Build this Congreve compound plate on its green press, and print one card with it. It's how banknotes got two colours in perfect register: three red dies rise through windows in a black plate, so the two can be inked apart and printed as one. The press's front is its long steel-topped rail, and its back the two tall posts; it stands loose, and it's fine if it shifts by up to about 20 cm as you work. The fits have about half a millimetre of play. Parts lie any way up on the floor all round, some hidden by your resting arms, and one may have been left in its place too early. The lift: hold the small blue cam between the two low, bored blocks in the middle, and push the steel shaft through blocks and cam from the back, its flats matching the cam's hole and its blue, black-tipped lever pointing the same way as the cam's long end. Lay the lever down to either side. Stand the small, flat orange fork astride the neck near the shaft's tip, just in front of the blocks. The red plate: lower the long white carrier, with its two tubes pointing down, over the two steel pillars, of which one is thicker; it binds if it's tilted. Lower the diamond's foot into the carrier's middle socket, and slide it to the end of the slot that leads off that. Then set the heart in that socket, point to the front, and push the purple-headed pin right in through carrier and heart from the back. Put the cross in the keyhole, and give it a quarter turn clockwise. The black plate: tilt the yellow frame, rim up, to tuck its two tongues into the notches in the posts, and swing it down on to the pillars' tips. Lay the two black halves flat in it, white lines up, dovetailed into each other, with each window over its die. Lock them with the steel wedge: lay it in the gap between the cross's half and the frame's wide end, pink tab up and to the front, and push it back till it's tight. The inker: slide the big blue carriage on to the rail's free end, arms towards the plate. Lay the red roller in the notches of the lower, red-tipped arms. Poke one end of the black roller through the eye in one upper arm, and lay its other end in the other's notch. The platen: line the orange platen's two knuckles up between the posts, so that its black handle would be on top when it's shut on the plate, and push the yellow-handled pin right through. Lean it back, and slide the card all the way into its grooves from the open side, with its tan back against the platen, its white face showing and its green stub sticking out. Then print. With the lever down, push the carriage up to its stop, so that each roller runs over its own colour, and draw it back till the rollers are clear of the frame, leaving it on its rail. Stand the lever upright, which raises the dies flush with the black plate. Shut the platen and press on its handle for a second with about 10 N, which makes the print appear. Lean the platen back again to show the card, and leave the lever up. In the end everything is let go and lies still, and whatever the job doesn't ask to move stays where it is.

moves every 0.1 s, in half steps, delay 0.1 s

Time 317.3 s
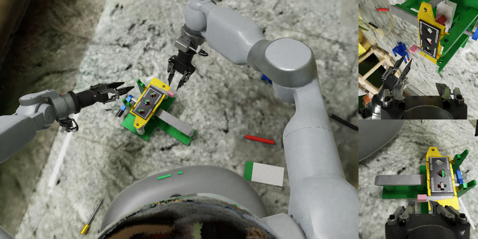C576 R494775348473586458415499553029e562665316 L459757343579543545439565545066e379655255

R566482527514500492500 L514480456495514517500
R570496519516500491500 L539490454495512515500
R570508515518498489500 L559500454493512513500
R575512512518498489500 L574500453494512511500
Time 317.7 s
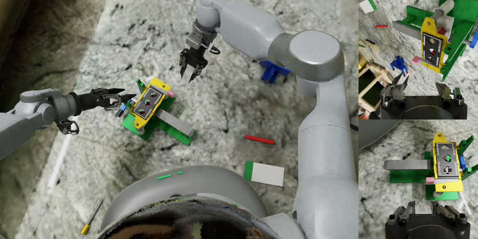C576 R506773354478592468415498553029e573659317 L462756336576554537435559547066e377648254

R546506505509500494500 L548498472497508506500
R548508505509500494500 L552500473497508506500
R557514511516498493500 L558508472496508509500
R575518512518498489500 L578504464494510509500e513508519
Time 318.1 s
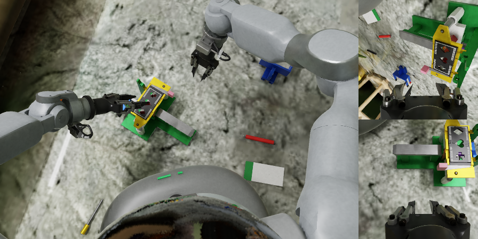C576 R517775356483596477414497552029e581655316 L472757330574560532433556549066e378647256

R548510503509500494500 L550502475497508506500e507510507
R544512502509500494511 L549502477497508506500
R557516513516498491511 L558510474496508509500
R573522512516498489509 L579504468494512509500
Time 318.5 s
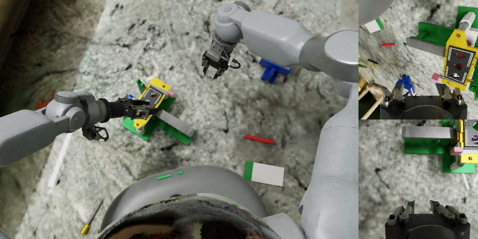C576 R528778359489599487414497550035e588653314 L482758325571565526432553551066e380648259

R544514502509500494500 L551500479497508506500
R544514504509500494510 L541500487497508507500
R557520511516498491509 L541508485493512513500
R573524510518500489507 L557502480493516515500
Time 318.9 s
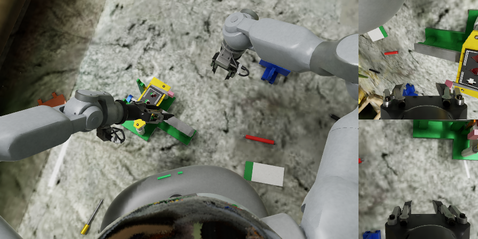C576 R538781361495600497413497549045e594652312 L492760321568571519432551553066e384648265

R572526505516500489511 L532500490496510509500
R572528505516500489510 L515498497
R570530507516498489507 L500500498
R572532507516498489511
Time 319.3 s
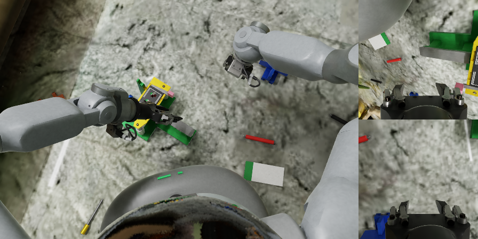C576 R552786365503599511412497548057e600651309 L497760319565575514433548556066e388647270

R570532507516500489509
R570532505516500489507
R570532507514500488505
R570534507514500488500
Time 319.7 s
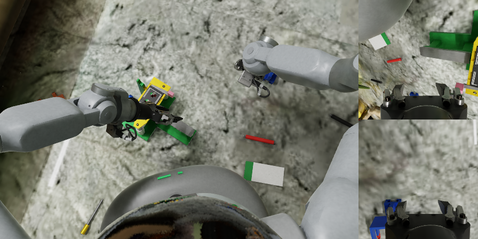C576 R565792368510597524412497547067e603653306 L498760319565575514433548556066e388647270

R571534511516500489500e514524482
R571536511516500489500e511528484
R568536515514500488500
R560532517514500490500
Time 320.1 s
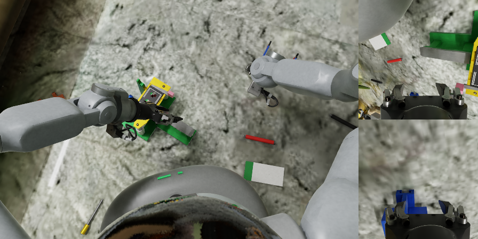C576 R578799370517592535411499546070e605658303 L498760319565575514433548556066e388647270

R541524508509500494500
R531524506505500495500
R526522513505500495500
R524522511505500495500
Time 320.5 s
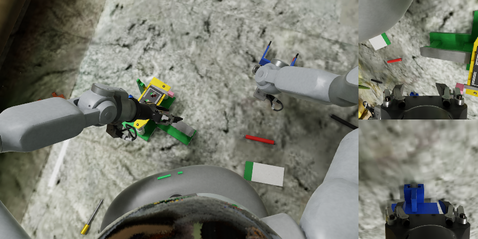C576 R586804373520589540411500546070e605662302 L498760319565575514433548556066e388647270

R521518510
R517516507504500499500
R515512507
R512512502503500496500
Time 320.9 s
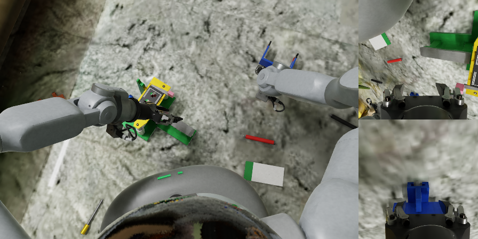C576 R590807375522588543411500546070e603665302 L498760319565575514433548556066e388647271

R511510506
R509510504
R511510504502500498500
R507506503
